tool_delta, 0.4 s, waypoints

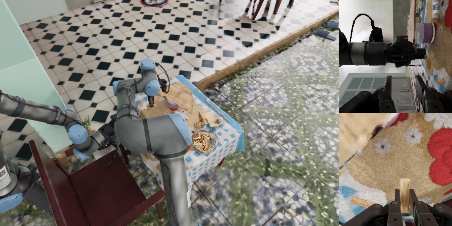R -111 1006 868, 0 100 0, 20 0 -98, 16. L -235 936 729, 64 0 77, 0 100 0, 37. Camera 1087, 0 78 62, 100 0 0

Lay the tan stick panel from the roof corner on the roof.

R556517440500500465485 L500500500500500500499
